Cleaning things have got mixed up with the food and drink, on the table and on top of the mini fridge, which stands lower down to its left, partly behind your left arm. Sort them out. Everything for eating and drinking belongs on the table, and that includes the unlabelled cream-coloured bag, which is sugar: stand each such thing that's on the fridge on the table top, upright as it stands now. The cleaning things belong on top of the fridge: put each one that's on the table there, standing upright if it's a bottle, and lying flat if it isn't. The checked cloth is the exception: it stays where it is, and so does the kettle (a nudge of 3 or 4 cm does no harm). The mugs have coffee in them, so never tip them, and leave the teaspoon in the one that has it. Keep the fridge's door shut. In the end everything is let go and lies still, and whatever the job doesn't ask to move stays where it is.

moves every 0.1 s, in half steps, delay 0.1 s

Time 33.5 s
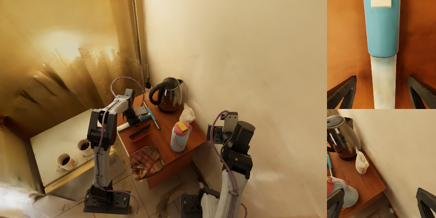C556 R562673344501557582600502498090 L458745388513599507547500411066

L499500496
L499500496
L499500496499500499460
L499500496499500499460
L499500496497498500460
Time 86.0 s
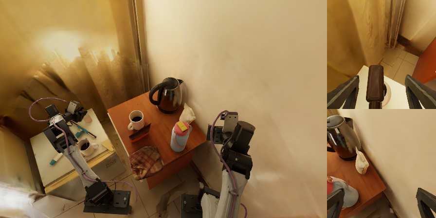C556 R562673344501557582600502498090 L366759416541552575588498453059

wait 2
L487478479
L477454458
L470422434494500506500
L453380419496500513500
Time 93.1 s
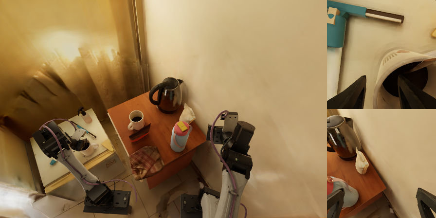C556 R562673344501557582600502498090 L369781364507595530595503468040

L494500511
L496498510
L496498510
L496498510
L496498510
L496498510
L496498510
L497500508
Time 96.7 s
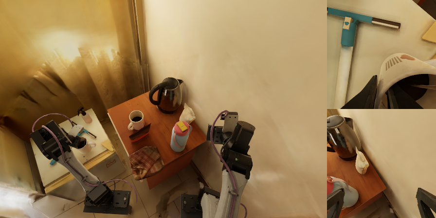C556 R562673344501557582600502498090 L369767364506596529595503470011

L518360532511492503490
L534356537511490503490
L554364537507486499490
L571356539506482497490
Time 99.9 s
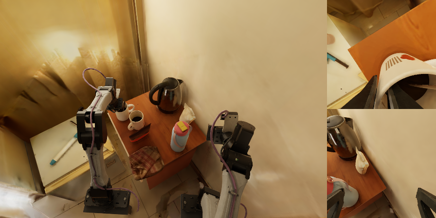C556 R562673344501557582600502498090 L430731404495597526600505502011

L496498518513498501490
L496504516510498501490
L494510511508498503490
L494512508507498501490
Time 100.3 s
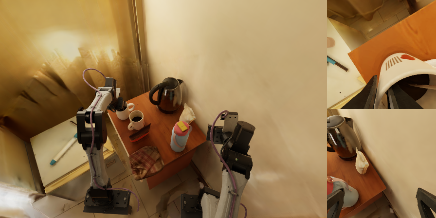C556 R562673344501557582600502498090 L430732405495596528600504502011

L494512508507498501490
L496512507506498503490
L496512507506498503490
L494512508506498503490
L496512507506498503490
L494512508506496503490
L496512507506498503490
L494512508506498503490
L496512507506498503529
L496512507506498503530
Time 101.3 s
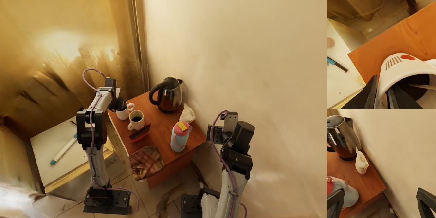C556 R562673344501557582600502498090 L430732405496596529600504502017

L494510506506498503523
L494506503
L494506500
L494506497
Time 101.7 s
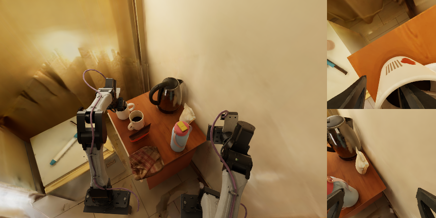C556 R562673344501557582600502498090 L430732406496595531600504503039

L496506496
L496482487
L499458479
L501422467
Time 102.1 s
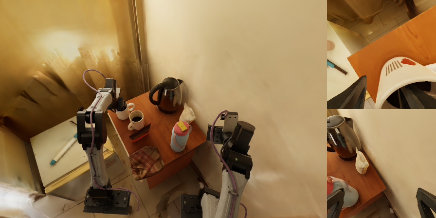C556 R562673344501557582600502498090 L430733406496595530600504503039

L501386459
L503356463506498503500
L501344470507498504500
L501362476506498503500
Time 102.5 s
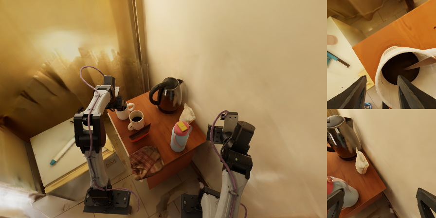C556 R562673344501557582600502498090 L431718402496595530600504503039

L499390470
L497432469
L496458470
L497470477
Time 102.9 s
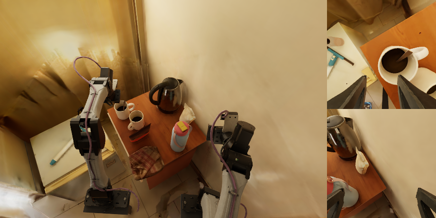C556 R562673344501557582600502498090 L431709400496595530600504503039

L496468484
L496466490506498503500
L496466493507498504500
L496466493507498504500
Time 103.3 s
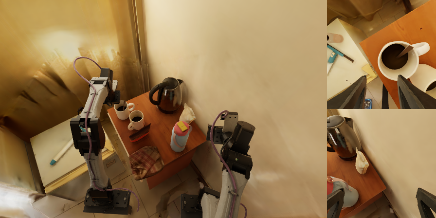C556 R562673344501557582600502498090 L431709400496596528600503503039

L496466493507498504500
L496466493507498504500
L496466493507498504500
L496466493507498504500
L496468493506498503500
L497480494
L497496494
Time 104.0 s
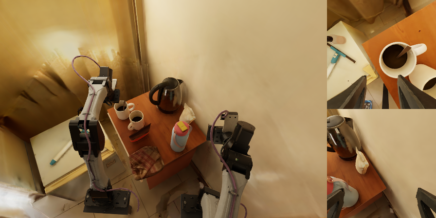C556 R562673344501557582600502498090 L431704399494595532600505504039

L497504497
L499504499
L499506499
L499504499
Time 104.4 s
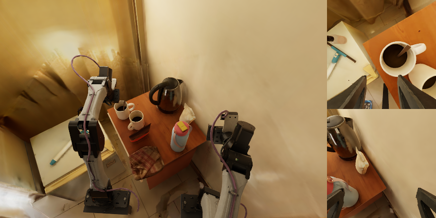C556 R562673344501557582600502498090 L431704399494595531600505504039

L499504499
L499504499
L499504499
L499504499
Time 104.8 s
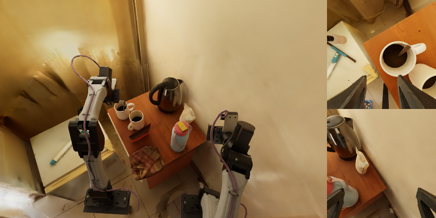C556 R562673344501557582600502498090 L431704399494595531600505504039

L499504499
L500504500
L500504500
L500504500
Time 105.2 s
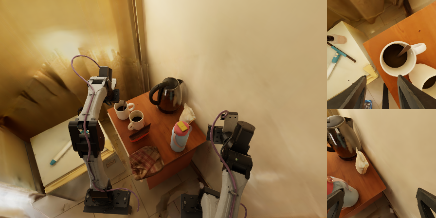C556 R562673344501557582600502498090 L431704399494595531600505504039

L500504500
L500504500
hold
L500504500
done
